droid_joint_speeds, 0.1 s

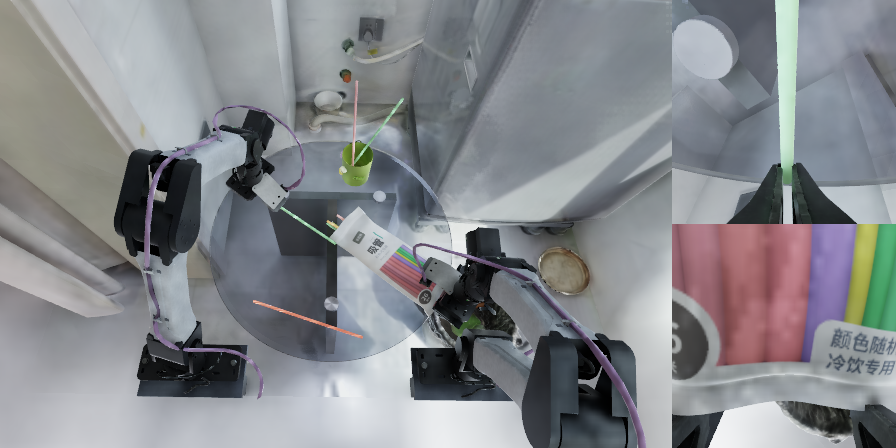R joints -3 63 20 -42 -7 -56, 142 -266 22, 9 11 -99, 81 -59 1, 70. L joints -15 119 82 -42 -9 110, 416 199 46, 22 11 -97, -81 57 -12, 4. Camera -97 2 859, 45 -1 -89, 1 -100 2

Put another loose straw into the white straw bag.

[0.00, 0.00, 0.00, 0.00, 0.00, 0.00, 0.22, 0.07, 0.67, 1.01, -0.04, 0.07, 0.08, 0.99]
